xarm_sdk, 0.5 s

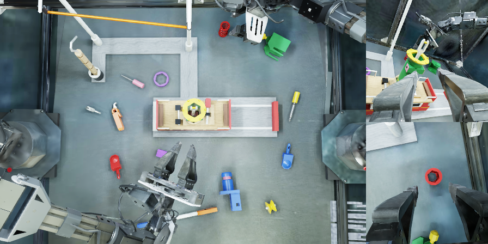R 334 -119 73, 6 48 -87, 99 -14 0, 43. L -5 10 199, 95 -31 -1, -27 -82 51, 26. Camera -3 4 857, 8 2 -100, 1 -100 -2
right.set_servo_cartesian([333.7, -119.5, 72.6, -179.7, -29.1, 82.0])
right.set_gripper_position(634)
left.set_servo_cartesian([-5.5, 10.2, 198.9, 91.2, -59.3, 70.6])
left.set_gripper_position(385)

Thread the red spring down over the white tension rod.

right.set_servo_cartesian([338.2, -107.7, 55.7, -179.6, -29.0, 82.0])
right.set_gripper_position(641)
left.set_servo_cartesian([-5.5, 10.0, 198.8, 91.1, -59.3, 70.6])
left.set_gripper_position(392)
